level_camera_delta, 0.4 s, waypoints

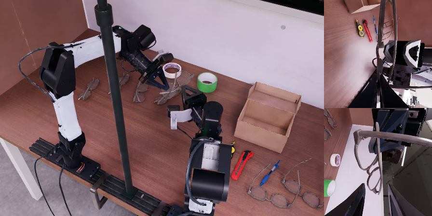R 76 748 802, -42 -8 91, -5 -99 -11, 34. L 10 750 830, 72 52 -46, 28 -82 -50, 4. Camera 1021, 0 72 70, 100 0 0

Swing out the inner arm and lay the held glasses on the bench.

R482490522504499497500 L501500500501500499496
